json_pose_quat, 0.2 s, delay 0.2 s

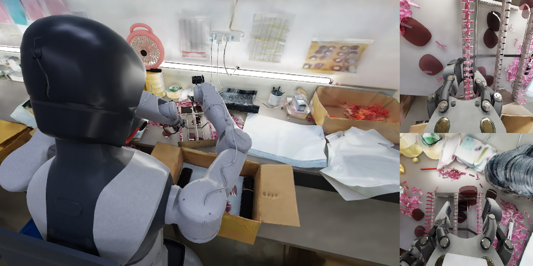R 712 -84 285, 70 24 -67, 33 -95 0, 76. L 547 -4 203, 54 -6 -84, 30 -92 26, 15. Camera -181 -279 935, 68 15 -71, 22 -98 0
{"right": {"position": [0.712, -0.084, 0.285], "rotation": [0.066, -0.902, -0.151, -0.400], "gripper": 0.076}, "left": {"position": [0.547, -0.004, 0.203], "rotation": [0.083, 0.941, 0.184, 0.270], "gripper": 0.015}}

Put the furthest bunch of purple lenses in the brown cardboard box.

{"right": {"position": [0.719, -0.083, 0.279], "rotation": [0.067, -0.901, -0.148, -0.403], "gripper": 0.078}, "left": {"rotation": [0.084, 0.942, 0.184, 0.270], "gripper": 0.000}}
